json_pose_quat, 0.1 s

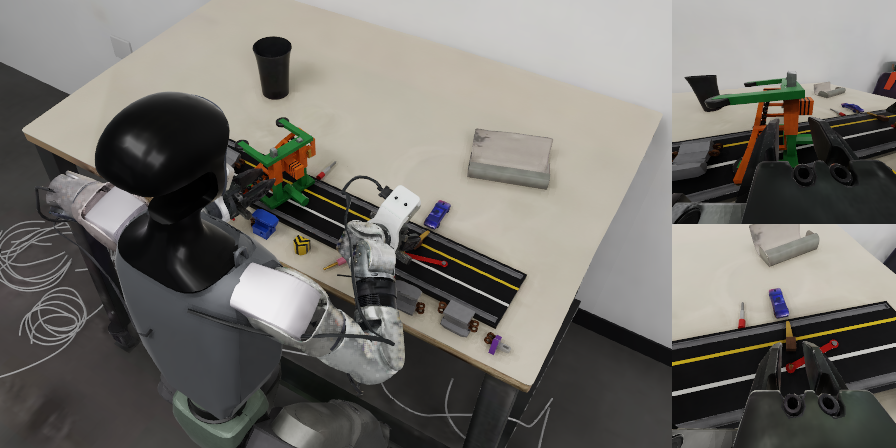R 361 -124 46, 80 -15 -57, -19 -98 -1, 22. L 304 146 90, 97 -23 1, -23 -97 0, 32. Camera -354 -464 923, 56 39 -73, 57 -82 0
{"right": {"position": [0.361, -0.124, 0.046], "rotation": [0.039, 0.883, -0.085, 0.459], "gripper": 0.022}, "left": {"position": [0.304, 0.146, 0.090], "rotation": [0.083, 0.699, -0.081, 0.705], "gripper": 0.032}}

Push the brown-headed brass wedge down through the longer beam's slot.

{"right": {"position": [0.362, -0.124, 0.047], "rotation": [0.040, 0.883, -0.085, 0.459]}, "left": {"position": [0.320, 0.144, 0.088], "rotation": [0.081, 0.702, -0.078, 0.704], "gripper": 0.033}}
